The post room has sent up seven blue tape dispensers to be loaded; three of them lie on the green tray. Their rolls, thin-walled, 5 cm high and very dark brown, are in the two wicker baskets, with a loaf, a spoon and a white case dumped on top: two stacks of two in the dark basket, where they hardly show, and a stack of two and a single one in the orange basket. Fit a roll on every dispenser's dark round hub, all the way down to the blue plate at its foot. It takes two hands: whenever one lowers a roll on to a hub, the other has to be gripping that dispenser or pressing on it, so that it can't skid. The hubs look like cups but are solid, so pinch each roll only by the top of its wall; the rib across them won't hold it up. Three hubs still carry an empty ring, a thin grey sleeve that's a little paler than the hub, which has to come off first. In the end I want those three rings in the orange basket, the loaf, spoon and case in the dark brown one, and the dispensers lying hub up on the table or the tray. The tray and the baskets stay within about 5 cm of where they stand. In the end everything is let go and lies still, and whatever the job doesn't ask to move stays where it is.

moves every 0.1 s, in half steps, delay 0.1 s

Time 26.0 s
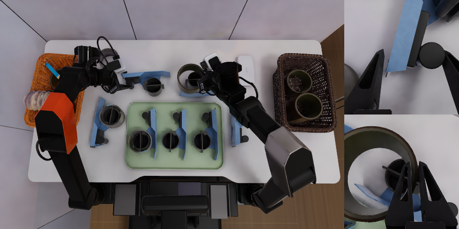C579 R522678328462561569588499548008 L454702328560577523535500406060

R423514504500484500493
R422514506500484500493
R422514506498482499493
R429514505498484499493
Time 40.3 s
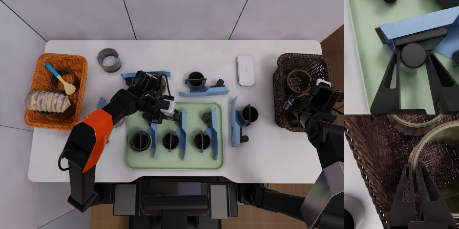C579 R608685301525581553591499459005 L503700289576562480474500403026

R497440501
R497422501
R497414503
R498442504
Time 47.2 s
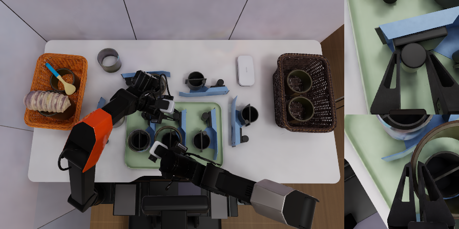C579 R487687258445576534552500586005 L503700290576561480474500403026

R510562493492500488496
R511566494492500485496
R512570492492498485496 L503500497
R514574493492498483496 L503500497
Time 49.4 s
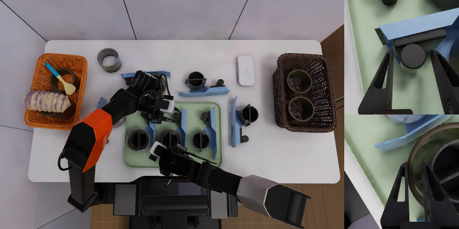C579 R488699257449581531551499586013 L503700289576561480474500403039

hold
R500486500
R500474500
R498448499 L500486500
R496430500 L500472500
R513434510501502503500 L499450502
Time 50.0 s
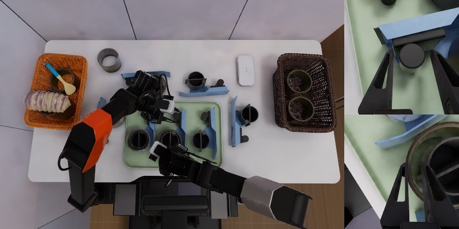C579 R489694257451582530551499586013 L503699289576562479474499403039

R531446519501504503500 L500434500
R551466528501508503500 L522438501
R561480530501508503500 L540452499
R566488533502510501500 L560478495
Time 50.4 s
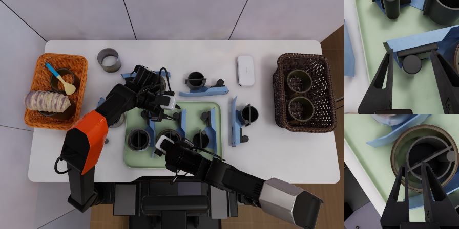C579 R495686261451581532555500584013 L505689290576561480475499403039

R568492534502510501500 L567500494
R566492533502508501500 L564514495
R566490533502510501500 L556516497
R564490534501510503500 L547514500499502502505
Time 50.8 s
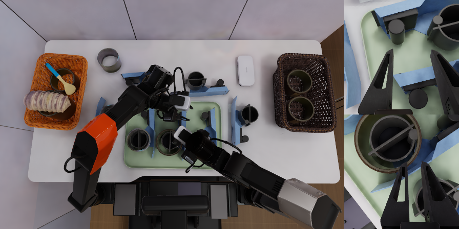C579 R508685268454581536560499580013 L516687289576561480475500403039

R566490533501510503500 L542512500499500502505
R566492533500510500500 L534512498
R566492533500510500500 L530512496
R566494533500510500500 L523510498
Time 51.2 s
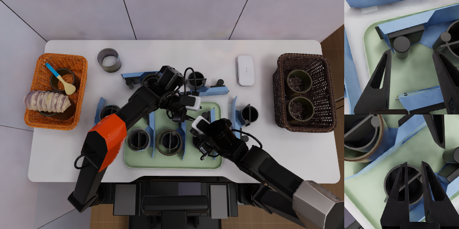C579 R520684275456581539565499576013 L523688289576562480475500403044

R566494533502510501500 L521508499
R566494533502510501500 L518508499
R566494533500510500500 L516508499
R566494533500510500500 L514508498
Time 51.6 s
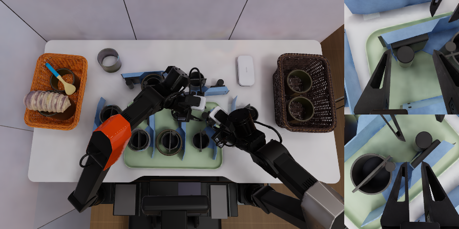C579 R533683281458581541570499571013 L527688289576561480475500403044

R566494533500510500500 L516508499
R565492535502510501504 L514506498
R565492535502510501500 L512508497
R565494535500510500500 L508508497
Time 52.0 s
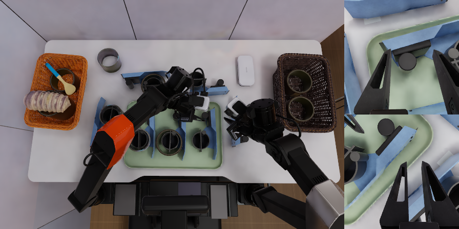C579 R546683287461581544574499567015 L529688289576562480475500403044

R564494534500512500500 L504506500
R563496536500512500500 L501506498
R565498537500510500500 L501504498
R565498537498510499500
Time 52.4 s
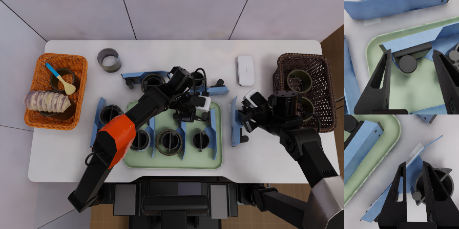C579 R559681294464581547579499561016 L530688289576562480475500403044

R565498537498510499500
R565498537500510500500 L500504500
R566498537500510500500
R565498537498510499500
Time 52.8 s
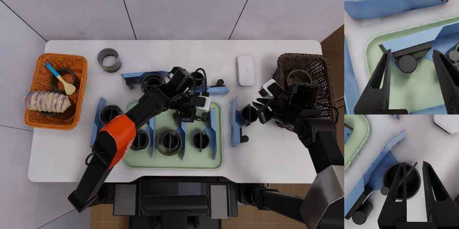C579 R572681301468581549583499556016 L530689289576562480475500403044

R565498537498510499500
R565498537500508500500
R566500537500508500500
R566500537500510500500
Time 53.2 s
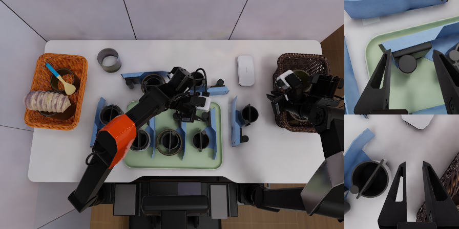C579 R584680307471581551586499550016 L530689289576562480475499403044

R565500537497510501500
R563500536497508501505
R564500538500508500505
R559502534500508500500
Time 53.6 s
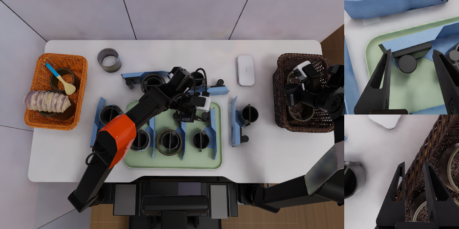C579 R597679314475581553590499544019 L530689289576562480475499403044

R552502531500508500500
R539506525
R532510521500504500500
R524516515
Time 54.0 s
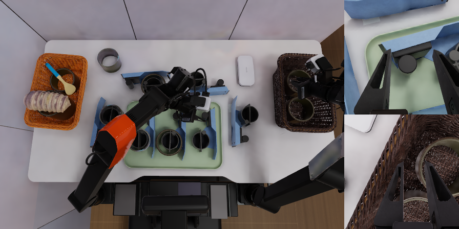C579 R606679319477581554592499540020 L530689289576562480475499403044

R517520510
R508520506
R505520504
R499518502
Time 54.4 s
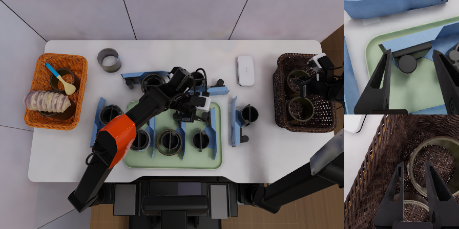C579 R609682321478581554592499539020 L530689289576562480475499403044

R500516500
R499516502
R499516502
R499512502
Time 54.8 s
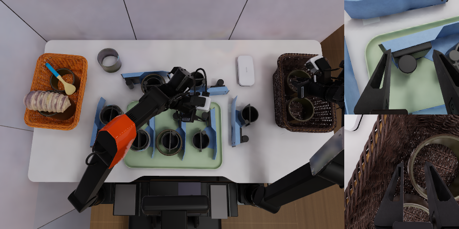C579 R609685321478581554592499539020 L530689289576562480475499403044

R500510500
R499506502
hold
hold
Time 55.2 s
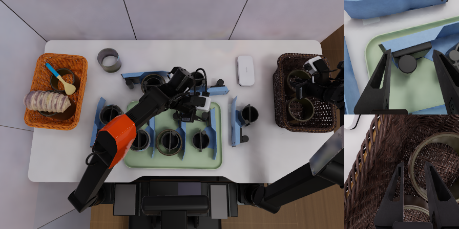C579 R609687321478581554592499539020 L530689289576562480475499403044

hold
R500508500 L499512502
R499520497 L498522504
R499526493 L498530504
R499526493 L498530504
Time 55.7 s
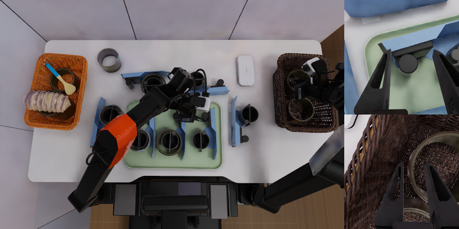C579 R609690321478581554592499539020 L530691289576562480475499403044

R500520496 L498526504
R501516498 L497522503
R500512500 L498518504
R500512500 L499516502
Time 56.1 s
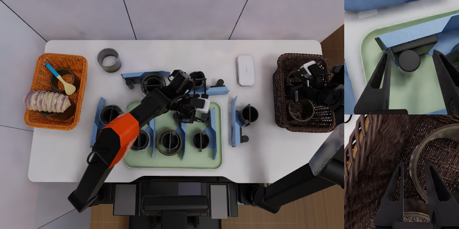C579 R609694320478581554592499539020 L530696289576562480475499403044

R500514500 L499516502
R500516500 L499516502
R500514500 L499514502
R500512500 L499514502
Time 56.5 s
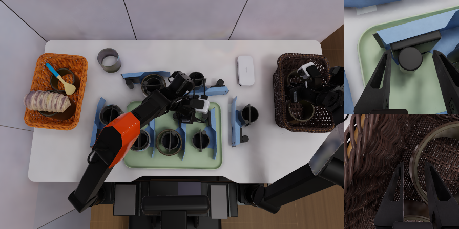C579 R609696320478581554592499539020 L530698289576562480475500403044

R500508500 L497512501
R500506500 L497506501
hold
hold
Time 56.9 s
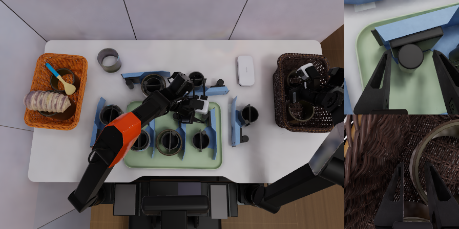C579 R609697320478581554592499539020 L530700289576562480475499403044

hold
R500500500500500500479 L499500502501500498460
R500500500500500500479 L499500502503500499460
R500500500500500500491 L500500500500500500470
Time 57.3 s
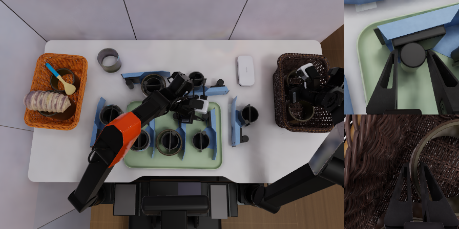C579 R609697320478581554592499539008 L530700290576562480475500403028

R500500500500500500494 L501500498500500500475
R500500500500500500494 L501500498500500500475
R500500500500500500494 L501498498500500500475
R500484500
R500466500
R500440500
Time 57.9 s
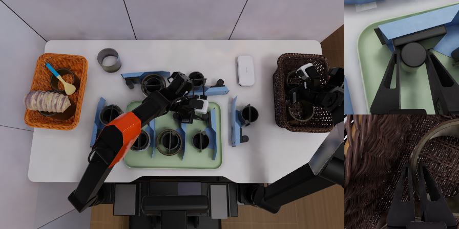C579 R609697319478582553592500539007 L530700290576562480475500403026

R501422503
R502412505
R500412504
R499414502
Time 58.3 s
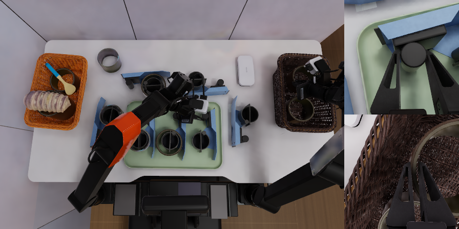C579 R609684319477582553592500539007 L530700290576562480475500403026

R497416501
R499446502
R484456492503498499494
R463458476499496502494
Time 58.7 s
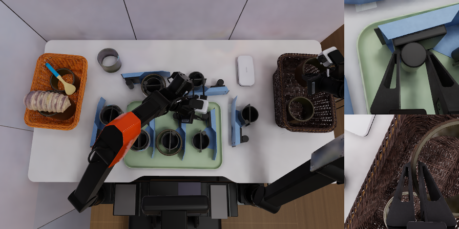C579 R608670319478581554592499539007 L530700290576562480475500403026

R467464480
R458474476503494497494
R447490467501492498494
R434498456500490500494
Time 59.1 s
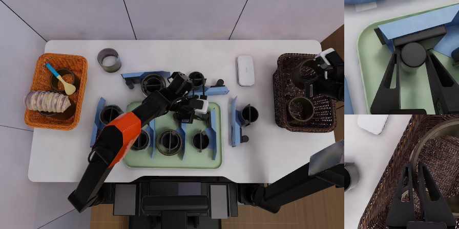C579 R602667315476581553591500542007 L530700290576562480475500403026

R434498456503492499494
R434500456503492499494
R434500456503490499494
R437500455503490499494
